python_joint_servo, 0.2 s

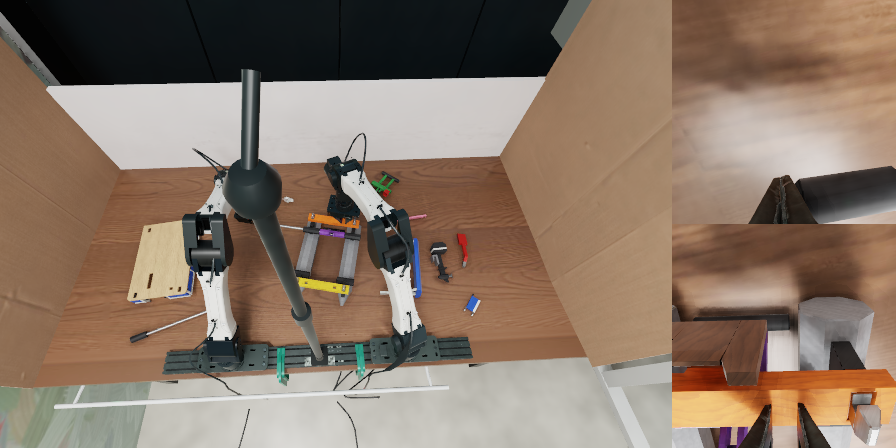R joints 21 129 117 -78 0 34, 408 -94 107, -1 0 -100, -23 -97 0, 13. L joints -2 129 106 -67 12 11, 436 196 61, 0 -21 -98, -23 -95 20, 2. Camera -149 -35 1010, 51 -3 -86, -5 -100 0
right.servo_j([0.366, 2.251, 2.040, -1.366, -0.004, 0.599])
right.gripper.move(0.013)
left.servo_j([-0.039, 2.257, 1.856, -1.162, 0.211, 0.191])
left.gripper.move(0.002)

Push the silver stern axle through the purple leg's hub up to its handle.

right.servo_j([0.364, 2.292, 1.995, -1.356, 0.001, 0.599])
right.gripper.move(0.012)
left.servo_j([-0.073, 2.207, 1.819, -1.148, 0.192, 0.147])
